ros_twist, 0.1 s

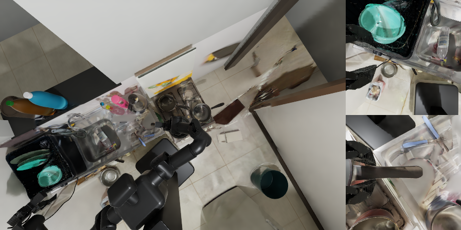R 217 -394 81, 24 19 -95, 67 -74 2, 36. L 392 513 345, 10 -6 -99, -99 -7 -9, 39. Camera 136 -428 1480, 7 -6 -100, -68 -73 0

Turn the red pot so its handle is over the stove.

right_twist: {linear: {x: 0.073, y: -0.110, z: 0.005}, angular: {x: 0.03, y: -0.02, z: -0.96}}
right_gripper: {position: 0.000}
left_twist: {linear: {x: 0.000, y: 0.000, z: 0.000}, angular: {x: 0.00, y: 0.00, z: 0.00}}
left_gripper: {position: 0.040}
